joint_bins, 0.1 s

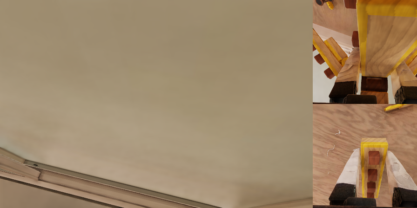R joints 11 107 -36 -40 18 -107, 204 -209 106, -10 44 -89, 93 35 7, 31. L joints -61 114 -28 -70 57 146, 173 65 208, 31 -7 -95, -24 96 -15, 31. Camera 521 97 952, -45 -9 -89, -19 98 0

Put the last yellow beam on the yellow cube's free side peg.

132 129 131 125 144 135 0 128 128 128 128 128 128 0
